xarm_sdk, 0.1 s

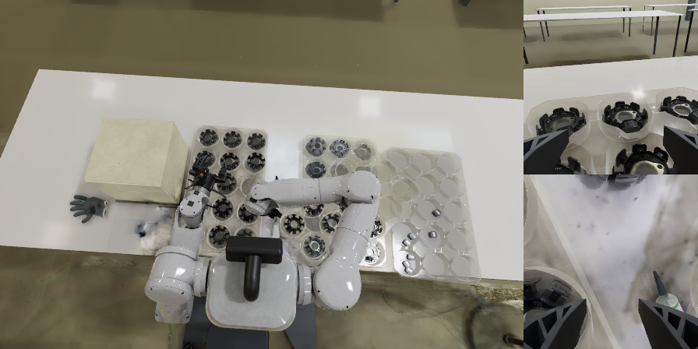R 262 -23 71, 5 -10 -99, -42 -90 7, 40. L 459 199 127, 95 -16 -28, -17 -98 -1, 80. Camera 1 -10 1201, 35 1 -94, 7 -100 2
right.set_servo_cartesian([262.1, -23.5, 70.6, 175.8, -4.9, -24.8])
right.set_gripper_position(428)
left.set_servo_cartesian([458.7, 198.8, 127.0, -177.9, -73.7, -12.1])
left.set_gripper_position(850)

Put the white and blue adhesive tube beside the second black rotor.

right.set_servo_cartesian([212.1, -30.0, 75.6, 173.7, -6.5, -25.5])
right.set_gripper_position(429)
left.set_servo_cartesian([458.8, 198.9, 127.0, -178.0, -73.7, -12.1])
